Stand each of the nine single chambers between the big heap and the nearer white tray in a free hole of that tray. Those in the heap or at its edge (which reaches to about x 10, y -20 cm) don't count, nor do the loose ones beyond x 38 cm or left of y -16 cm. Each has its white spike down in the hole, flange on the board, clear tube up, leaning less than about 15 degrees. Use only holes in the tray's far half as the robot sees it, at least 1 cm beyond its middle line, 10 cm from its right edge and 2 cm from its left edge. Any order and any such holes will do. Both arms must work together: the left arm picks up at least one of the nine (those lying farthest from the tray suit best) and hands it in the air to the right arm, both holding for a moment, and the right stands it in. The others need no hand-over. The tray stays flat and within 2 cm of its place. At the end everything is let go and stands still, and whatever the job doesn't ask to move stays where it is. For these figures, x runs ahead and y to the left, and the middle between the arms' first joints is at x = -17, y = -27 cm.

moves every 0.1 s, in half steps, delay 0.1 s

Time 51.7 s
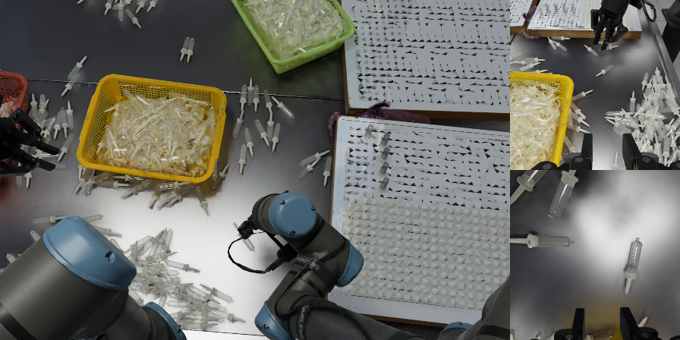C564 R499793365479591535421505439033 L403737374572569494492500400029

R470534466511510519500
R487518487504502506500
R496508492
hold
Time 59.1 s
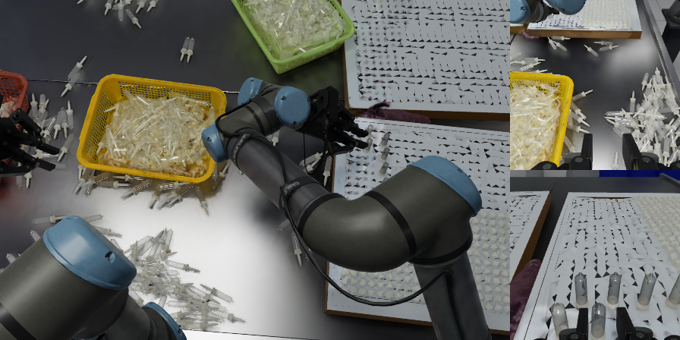C564 R563790413587547490489499401027 L403737374572569494492500400029

R435428456464462534500
R442456440453450545500
R442468432453450547500
R445482423453448547500
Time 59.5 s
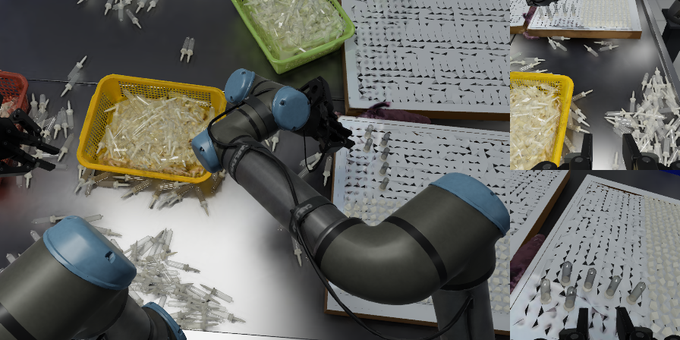C564 R552778405577563496514478404027 L403737374572569494492500400029

R445490421453448547500
R447496417453448545500
R449500415451450545500
R451500415451450545500
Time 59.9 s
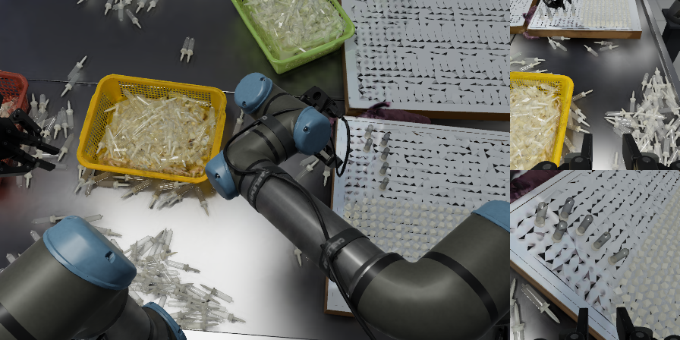C564 R542777391557582496552461424027 L403737374572569494492500400029

R451500417453450545500
R451502417455450545500
R451504415453448547500
R453516417453448547500
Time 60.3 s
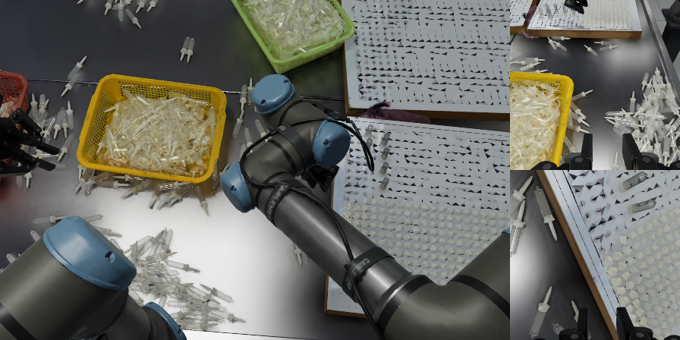C564 R533777375535592483582462458027 L403737374572569494492500400029

R455526419451448547500
R462548430453450545500
R466562440451450545500
R479576459460458539500
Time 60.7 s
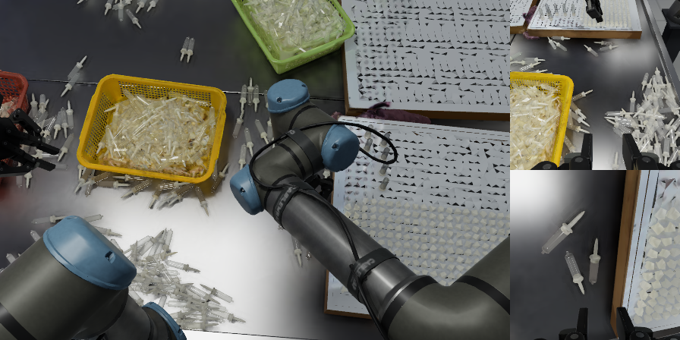C564 R525783361516592463598482496027 L403737374572569494492500400029

R486578471468466530500
R495566486483482517500
R496552492492492506500
R500526498
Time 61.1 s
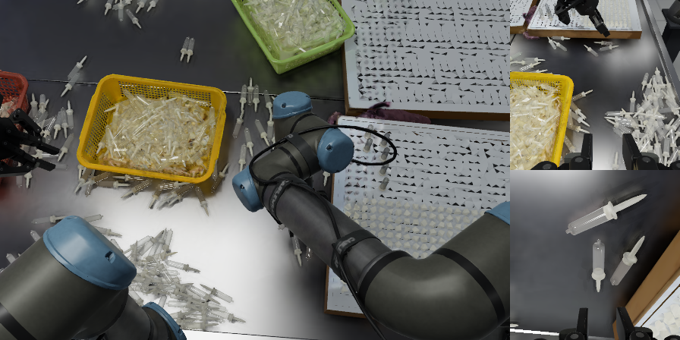C564 R523796357509586449599500517027 L403737374572569494492500400029

R500512500
hold
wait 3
R500514498
R500528496
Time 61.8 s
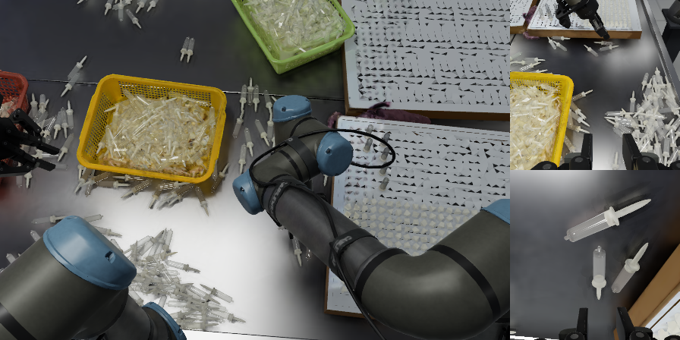C564 R523798357509586449599500517027 L403737374572569494492500400029

R500550496
R500560496
R502560496
R502554496
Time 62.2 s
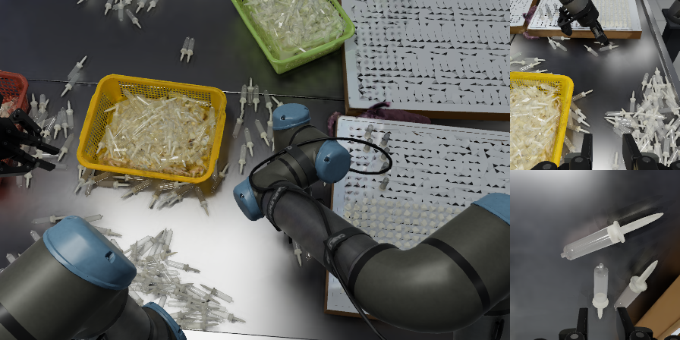C564 R523807356509586449599500517027 L403737374572569494492500400029

R500540498
R500532498
R500518498500500500473
R500510498500500500473
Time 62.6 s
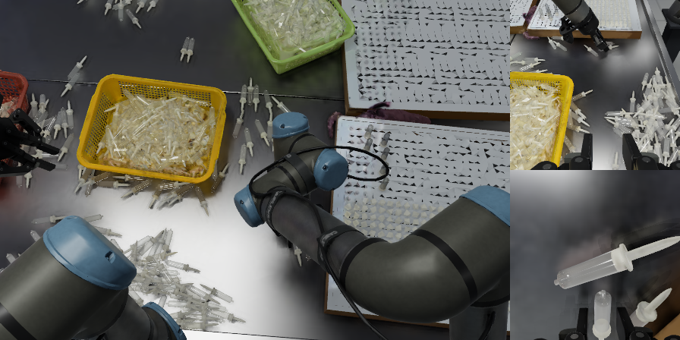C564 R523814356509586449599500517027 L403737374572569494492500400029

R500504500500500500475
R500502498500500500488
R500502498500500500488
R500502498500500500488
R500478500502502498490
R500454500504504496490
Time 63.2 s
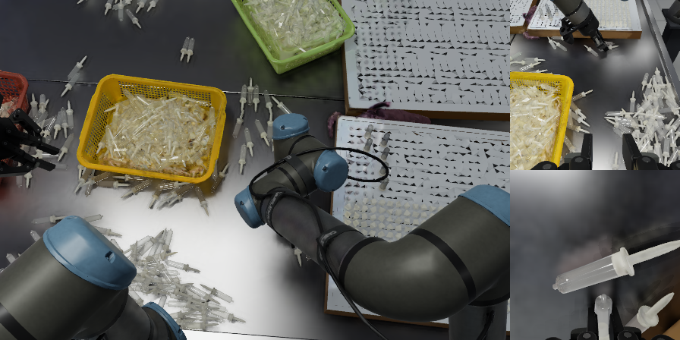C564 R523814356509586449599500517012 L403737374572569494492500400029

R502422504519522481490
R504412508536536468490
R515406517547548457490
R522410527547548455490
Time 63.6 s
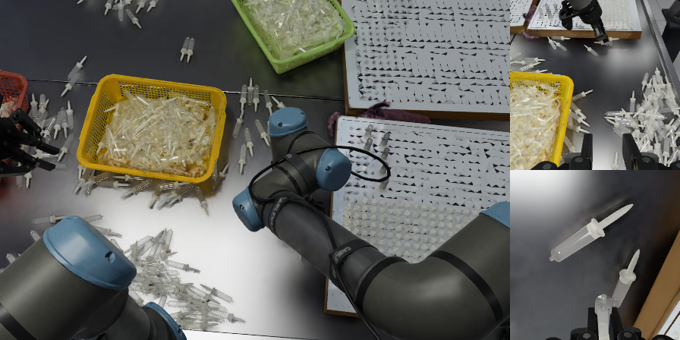C564 R524801357514591460599485501012 L403737374572569494492500400029

R537424542547550455490
R545436553547550455490
R558456564547548457490
R560468568547548457490
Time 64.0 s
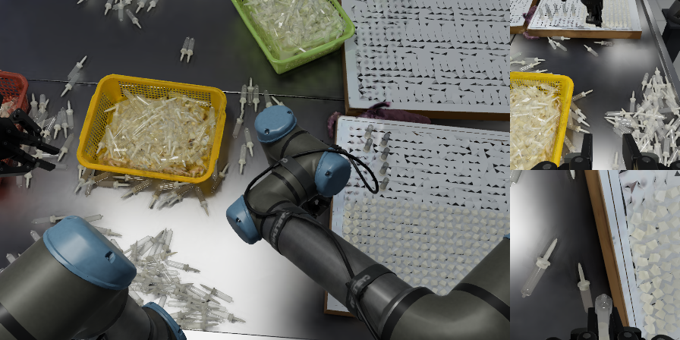C564 R531788365532593481585463463012 L403737374572569494492500400029

R565484570547548457490
R563492570547548457490
R565498572547548457490
R567498572547550455490
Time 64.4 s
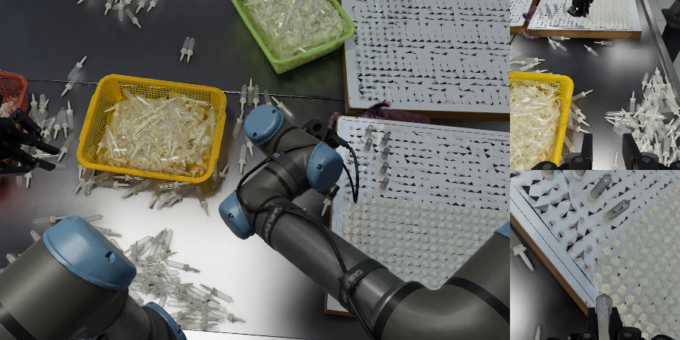C564 R542785377553585495558459429012 L403737374572569494492500400029

R569500572547550455490
R567500572547550455490
R567504570547548457490
R567508572547550457490
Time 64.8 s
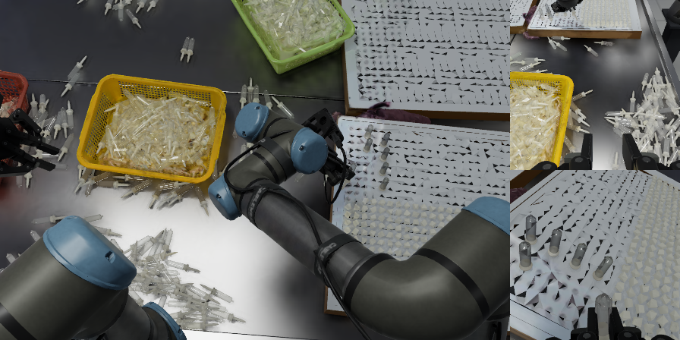C564 R554785390574567498522473406012 L403737374572569494492500400029

R560514562542544461490
R552518557538540464490
R539518540523524479490
R530518532513512489490
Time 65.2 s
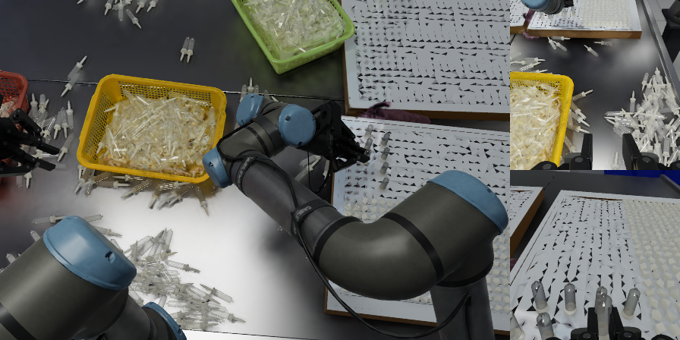C564 R564788401587549491492496400012 L403737374572569494492500400029

R517510515
R506506508
hold
hold
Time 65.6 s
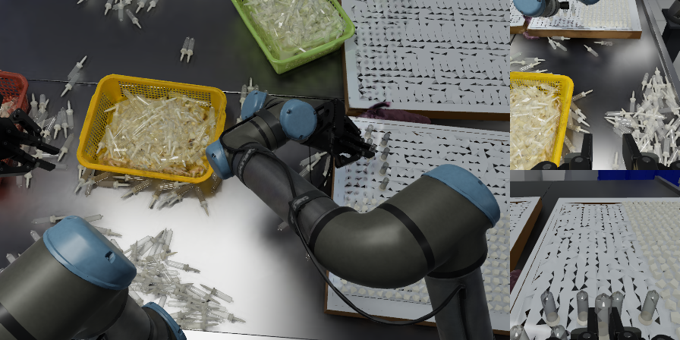C564 R567789404588547490489500401012 L403737374572569494492500400029

R500506500
R498512500
R500516500
R500516498
R500518498
R500518498
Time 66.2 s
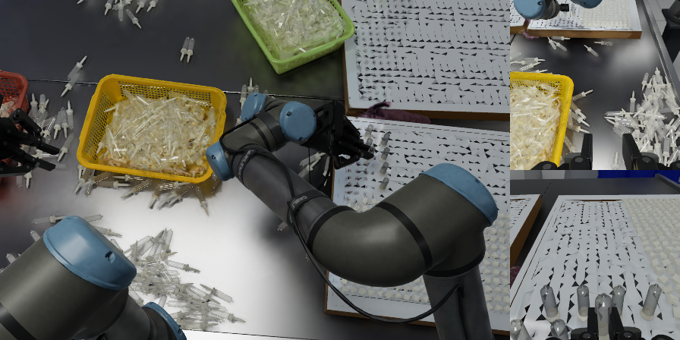C564 R567792404588547490489500401012 L403737374572569494492500400029

R500520498
R500522498
R500524500
R500524500
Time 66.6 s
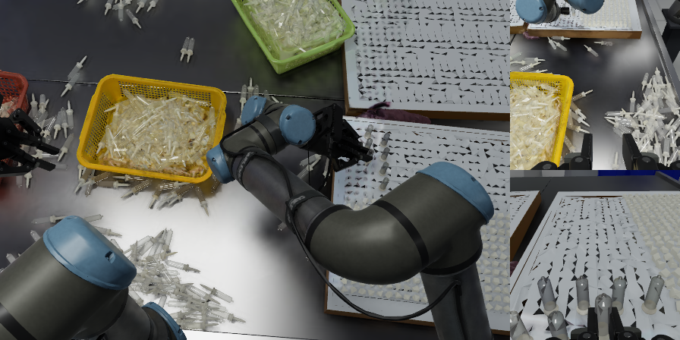C564 R567795404588547490489500401012 L403737374572569494492500400029

R500522498
R502520498
R500514498498500500515
R500508500498500500515
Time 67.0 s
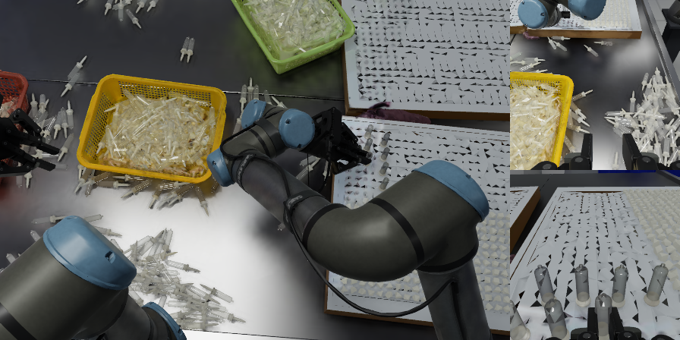C564 R567799405588547490489500401012 L403737374572569494492500400029

R500504498498500500515
R500500500500500500506
R502500498
hold
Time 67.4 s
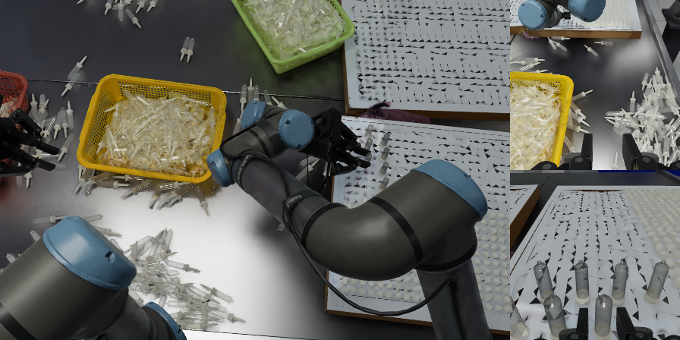C564 R567800404588547490489500401027 L403737374572569494492500400029

R482482497
R462464498
R439450482517514511500
R432452466533530522500
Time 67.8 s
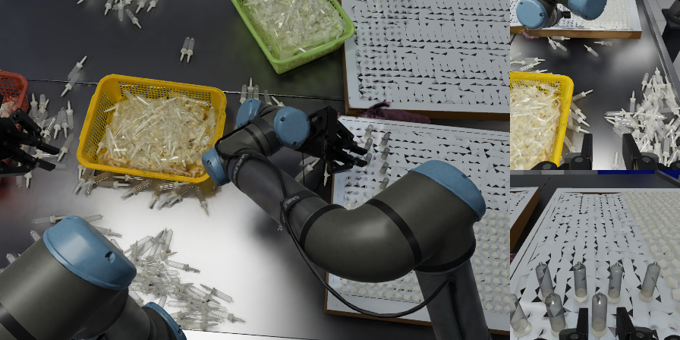C564 R563796404587548490488500401027 L403737374572569494492500400029

R433460448550544533500
R438472440554546537500
R446484431556546537500
R449488427556548537500
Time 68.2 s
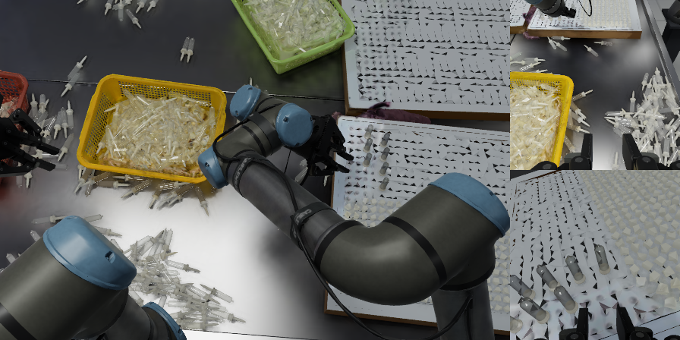C564 R552790395573567486461523411027 L403737374572569494492500400029

R453496425556548537500
R457498423557548539500
R457502423556546537500
R459500422556548537500
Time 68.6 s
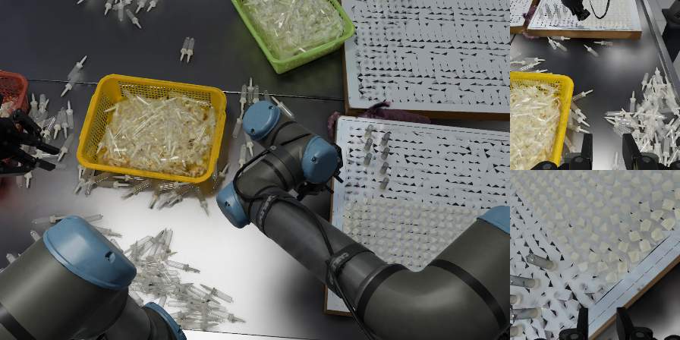C564 R543789381552585495431538439027 L403737374572569494492500400029

R459506424556548537500
R459508424557548539500
R459518426557546539500
R461520426556548537500
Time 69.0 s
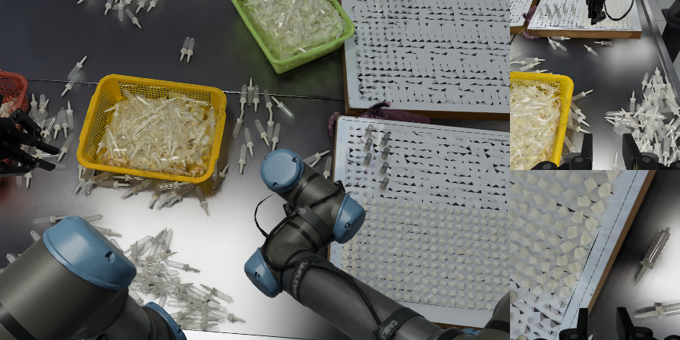C564 R536791368532594515409534477027 L403737374572569494492500400029

R468528438550542533500
R471530446546538529500
R480528463531526520500
R484524473521516513500
